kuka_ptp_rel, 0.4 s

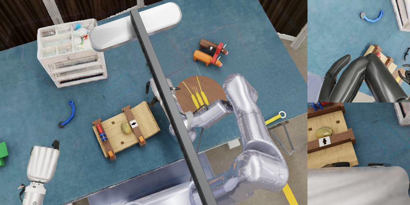R joints 62 -99 22 -99 -2 81 -38, 422 -82 74, 10 64 -76, 98 -20 -4, 36, tips -15 95 117, -32 120 143, -31 74 86, -43 74 67, -58 71 57. L joints -25 -76 24 -90 94 103 44, 316 295 182, 40 -29 -87, 62 -62 49, 28, tips 20 95 117, 44 115 141, 34 77 77, 47 83 63, 62 81 51. Camera -24 59 1262, 33 -12 -94, -35 -94 0

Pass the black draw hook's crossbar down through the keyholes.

R: PTP_REL {A1 -1.81, A2 1.61, A3 1.75, A4 5.63, A5 2.60, A6 -3.83, A7 0.93}
R: GRIP(33.1)
L: PTP_REL {A1 -0.30, A2 3.58, A3 -0.52, A4 0.84, A5 -3.28, A6 -0.70, A7 -12.33}
L: GRIP(30.7)
